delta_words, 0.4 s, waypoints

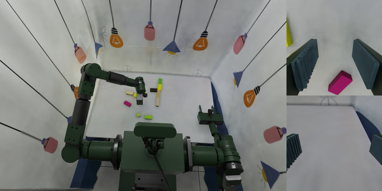R 466 1154 520, 5 37 93, 100 0 -5, 86. L -27 1161 586, 0 100 1, 1 1 -100, 44. Camera 1211, 0 88 47, 100 0 0

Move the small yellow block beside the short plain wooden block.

R right 0 tipaway 0 L left 33 down 7 away 65 ccw 4 open 1
